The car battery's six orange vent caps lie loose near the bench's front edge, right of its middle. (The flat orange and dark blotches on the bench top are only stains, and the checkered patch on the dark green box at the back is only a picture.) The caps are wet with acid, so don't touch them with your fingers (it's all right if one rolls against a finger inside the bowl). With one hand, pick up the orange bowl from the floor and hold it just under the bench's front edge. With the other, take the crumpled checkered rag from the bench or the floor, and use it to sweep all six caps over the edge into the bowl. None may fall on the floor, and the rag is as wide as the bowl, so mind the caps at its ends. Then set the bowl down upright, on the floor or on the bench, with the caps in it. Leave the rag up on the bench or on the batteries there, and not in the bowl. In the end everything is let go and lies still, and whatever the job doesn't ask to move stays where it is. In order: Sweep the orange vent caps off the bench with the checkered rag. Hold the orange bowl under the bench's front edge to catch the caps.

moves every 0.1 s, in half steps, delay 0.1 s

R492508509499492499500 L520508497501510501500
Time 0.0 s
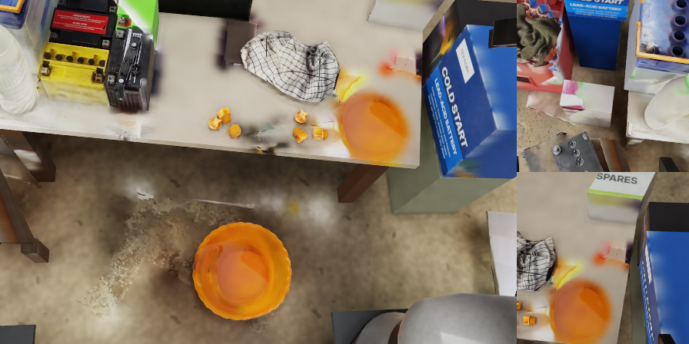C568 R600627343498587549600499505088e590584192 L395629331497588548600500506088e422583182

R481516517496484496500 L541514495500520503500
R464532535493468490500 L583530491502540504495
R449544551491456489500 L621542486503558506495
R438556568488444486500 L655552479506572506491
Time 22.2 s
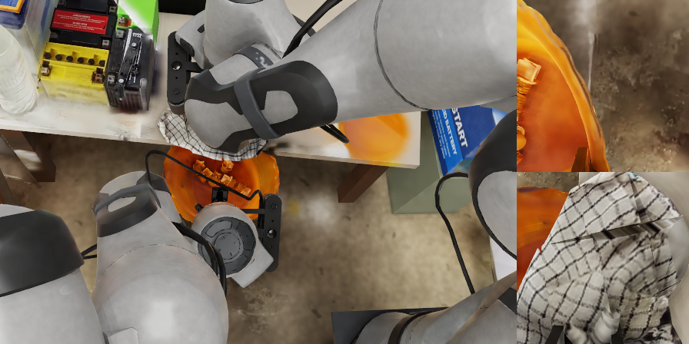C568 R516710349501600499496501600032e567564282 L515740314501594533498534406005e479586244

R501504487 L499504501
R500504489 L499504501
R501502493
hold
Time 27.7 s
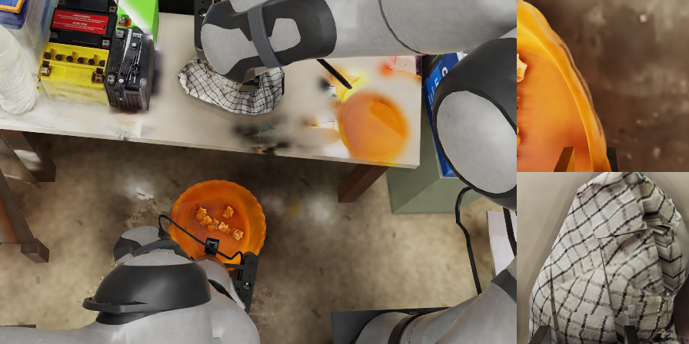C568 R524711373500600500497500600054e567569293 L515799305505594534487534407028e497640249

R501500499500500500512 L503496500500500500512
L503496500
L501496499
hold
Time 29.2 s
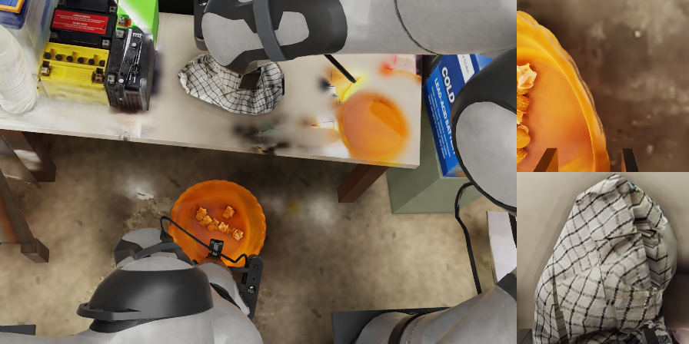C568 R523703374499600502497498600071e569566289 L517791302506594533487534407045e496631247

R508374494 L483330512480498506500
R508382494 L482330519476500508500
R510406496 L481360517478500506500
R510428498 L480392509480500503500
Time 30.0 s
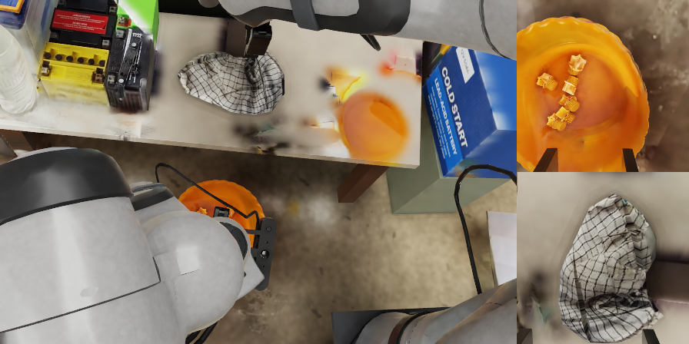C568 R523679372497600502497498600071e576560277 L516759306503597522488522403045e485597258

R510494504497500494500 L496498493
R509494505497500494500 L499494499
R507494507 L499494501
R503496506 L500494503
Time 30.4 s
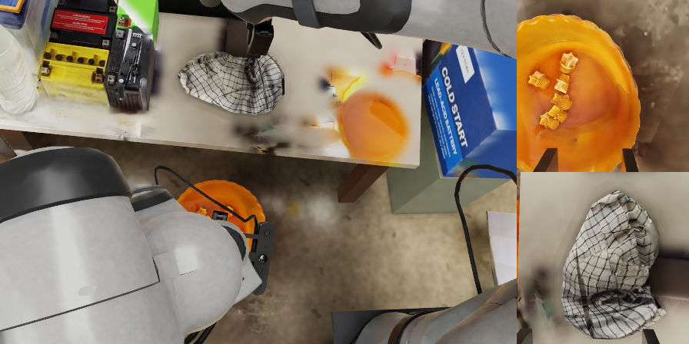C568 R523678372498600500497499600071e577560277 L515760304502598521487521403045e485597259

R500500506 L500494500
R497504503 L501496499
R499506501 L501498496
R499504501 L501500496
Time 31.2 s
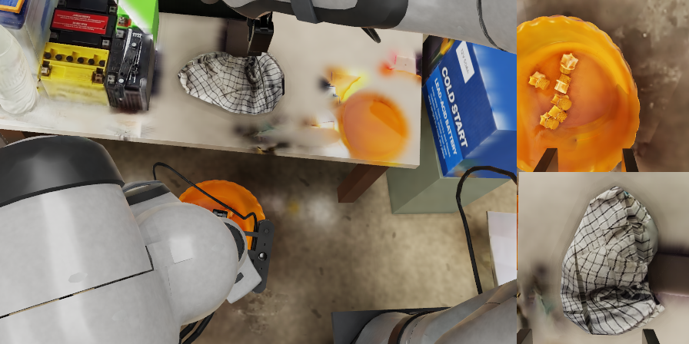C568 R524678373500600500496500600071e576560278 L515759304503598520487520403045e484595260

hold
hold
hold
hold
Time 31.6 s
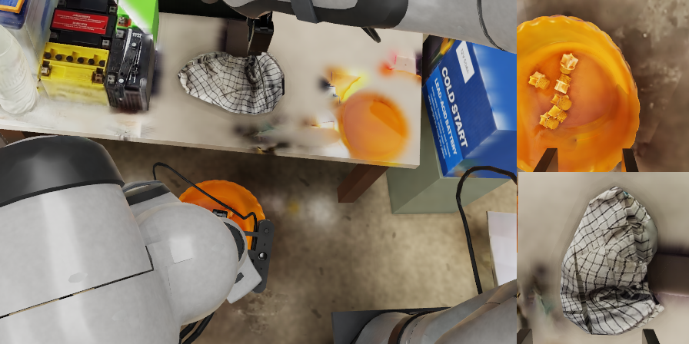C568 R524678373500600500497500600071e576560278 L515759304503598520487520403045e484595260

hold
hold
hold
hold
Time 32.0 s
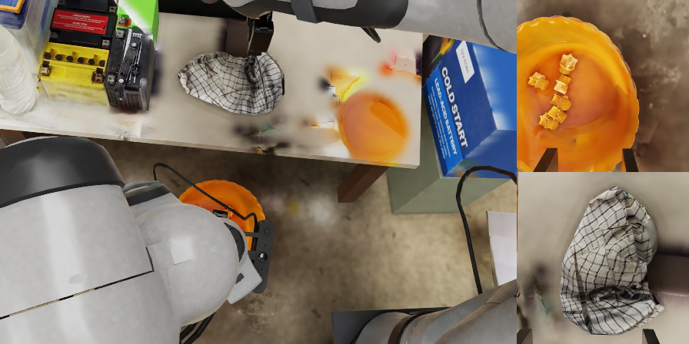C568 R524678373500600500497500600071e576560278 L515759304503598520487520403045e484595260

hold
L499502504
L499502504
hold
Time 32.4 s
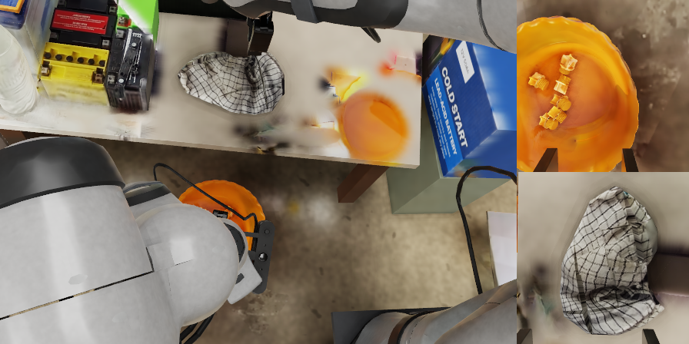C568 R524678373500600500497500600071e576560278 L515759304503598520487520403045e484595260

done
